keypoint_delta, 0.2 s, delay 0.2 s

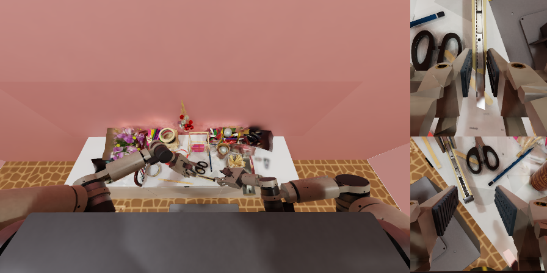R 79 738 220, -43 84 32, 59 -1 81, 40. L -64 813 250, 48 87 -13, -26 0 -97, 15. Base. Head 0 58. Camera 878, 0 85 53, 100 0 0

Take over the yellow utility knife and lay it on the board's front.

R520481482499493532525494521 L410503499511499530498499501 E500499
